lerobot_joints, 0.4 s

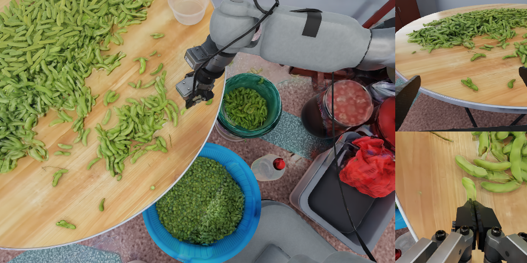R joints 25 40 -63 79 33 -31 -67, 547 -168 796, 5 41 -91, 99 -15 -1, 5. L joints 99 -64 -72 -133 -39 32 25, 418 351 906, 93 -21 -29, -22 -98 0, 100. Camera 356 -15 1517, 16 -16 -97, -70 -71 1
{"right_j1.pos": 25.2, "right_j2.pos": 39.8, "right_j3.pos": -62.8, "right_j4.pos": 79.4, "right_j5.pos": 33.3, "right_j6.pos": -31.1, "right_j7.pos": -66.6, "right_grip.pos": 5, "left_j1.pos": 99.1, "left_j2.pos": -64.1, "left_j3.pos": -71.9, "left_j4.pos": -133.0, "left_j5.pos": -38.5, "left_j6.pos": 31.9, "left_j7.pos": 25.1, "left_grip.pos": 100}

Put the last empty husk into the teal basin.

{"right_j1.pos": 26.2, "right_j2.pos": 39.5, "right_j3.pos": -62.7, "right_j4.pos": 79.6, "right_j5.pos": 32.8, "right_j6.pos": -31.3, "right_j7.pos": -67.4, "right_grip.pos": 3, "left_j1.pos": 99.1, "left_j2.pos": -64.1, "left_j3.pos": -71.9, "left_j4.pos": -133.0, "left_j5.pos": -38.5, "left_j6.pos": 31.9, "left_j7.pos": 25.1, "left_grip.pos": 100}
